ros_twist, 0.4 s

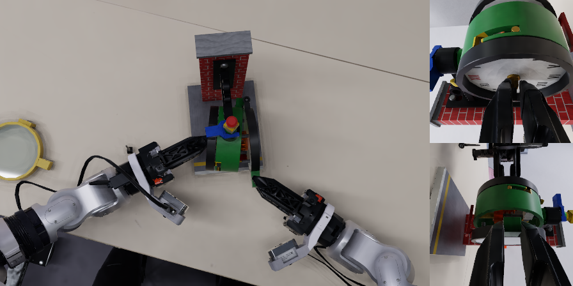R 250 -76 96, 41 91 1, -2 -1 100, 14. L 295 14 98, 60 -80 3, 8 2 -100, 8. Camera 142 -30 848, 20 4 -98, 18 -98 0

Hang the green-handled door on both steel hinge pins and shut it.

right_twist: {linear: {x: -0.004, y: 0.007, z: -0.003}, angular: {x: -0.01, y: 0.02, z: -0.05}}
right_gripper: {position: 0.000}
left_twist: {linear: {x: 0.000, y: 0.000, z: 0.000}, angular: {x: 0.00, y: 0.00, z: 0.00}}
left_gripper: {position: 0.000}
